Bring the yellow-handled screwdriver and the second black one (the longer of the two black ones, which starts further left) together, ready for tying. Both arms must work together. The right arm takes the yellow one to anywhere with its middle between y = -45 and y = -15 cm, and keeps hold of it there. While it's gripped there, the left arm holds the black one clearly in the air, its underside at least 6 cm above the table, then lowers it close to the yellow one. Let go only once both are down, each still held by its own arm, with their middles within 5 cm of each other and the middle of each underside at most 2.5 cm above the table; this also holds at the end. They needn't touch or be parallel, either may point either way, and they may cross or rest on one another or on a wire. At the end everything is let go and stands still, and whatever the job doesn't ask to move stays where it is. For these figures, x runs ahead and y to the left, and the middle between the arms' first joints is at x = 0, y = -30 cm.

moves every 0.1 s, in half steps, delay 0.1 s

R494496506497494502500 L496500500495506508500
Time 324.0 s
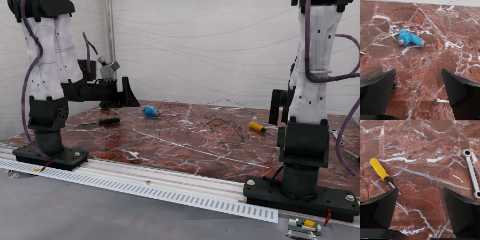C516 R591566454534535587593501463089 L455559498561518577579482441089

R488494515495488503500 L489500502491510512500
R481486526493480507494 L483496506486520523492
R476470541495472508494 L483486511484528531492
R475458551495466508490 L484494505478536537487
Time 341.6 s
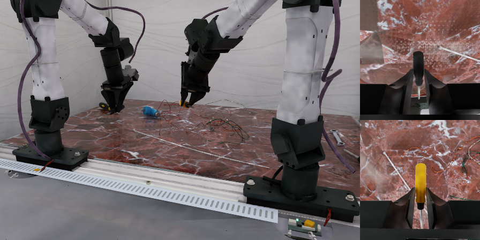C516 R505551460471566569596520520020 L447562483512598519594496465019

R419488484518496510490 L483490447497456502490
R419498487515500509490 L482490445497456502490
R425508490511502507490 L482492448497456502490
R426526492509504506490 L481492446497456502490
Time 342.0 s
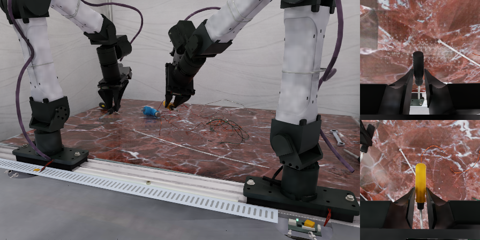C516 R493551455465562570594521527020 L446560476509597521598495483019

R430532494509506506490 L481492446497454502490
R434530496509508506490 L481496446498456504490
R438538499509508506490 L480496444498454504490
R444542504510508508490 L480496444496454505490
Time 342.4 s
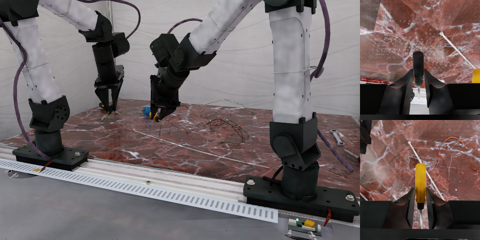C516 R482560452465563570594520529020 L445558470506597522600494500019

R450540510510508508490 L477498448496454505490
R462538512510508508490 L477498448496454505490
R471528514510508508490 L476500449496456505490
R478520514511508510490 L475502452497458507490
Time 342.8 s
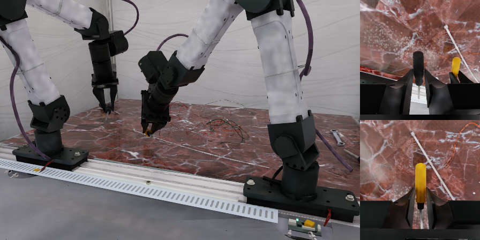C516 R476570451466563570594520528020 L444557463502597523598493518019

R481510514511506510490 L477502460497464507490
R483504511510506508490 L478504464497468507490
R485500510510504508490 L477506467497472507490
R486496508509504506490 L475506468497474507490
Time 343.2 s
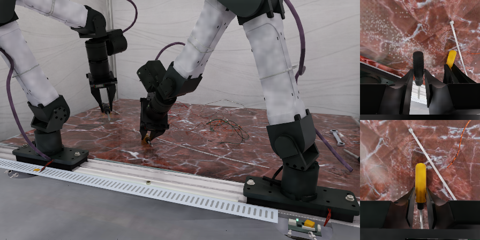C516 R475575451466562571594520527020 L444556458500597523595493532019

R488500507506504506490 L477506470497474507490
R490502506506504506490 L478504472495476508490
R492504505505504504490 L478506472496476509490
R492506503504504502490 L477506474496480509490
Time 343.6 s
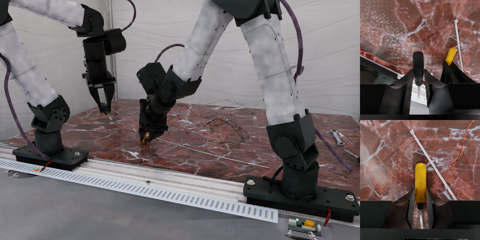C516 R474576452465560572594522527020 L443555455498598522591493540019

R496504500 L478508480498484508490
R497504499 L477508486498488508490
R498504497 L479510489498490508490
R498504497 L479510489498492508490
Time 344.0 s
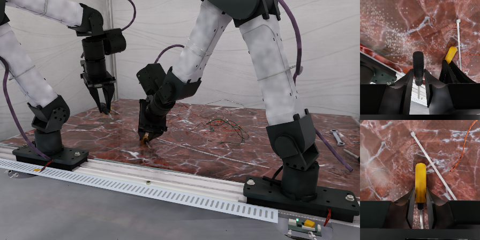C516 R474576453465559573594522527020 L443555454497598522589493545019

R498504497 L480510491498494508490
R499504498 L483508492500496507490
R499504498 L490504495
R499504498 L494500499
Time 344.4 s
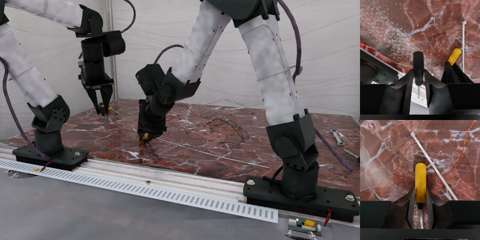C516 R474576453466558574594522526020 L441556453494598521588495547019

R501504497
R501504497
R501504497
R501504497
